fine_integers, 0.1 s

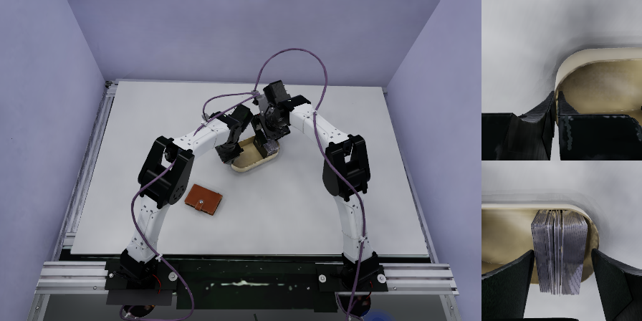R 459 -67 51, 32 27 -91, 49 -87 -9, 63. L 385 64 25, 29 8 -95, 49 -87 8, 2. Camera -165 54 957, 51 -3 -86, 1 -100 4
45926,-6736,5112,-28049,-7156,-5685,6300,38479,6382,2482,-29982,-8057,-4729,221

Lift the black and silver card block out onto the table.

45911,-6436,4820,-28054,-7159,-5693,5628,38478,6374,2482,-29980,-8072,-4729,0
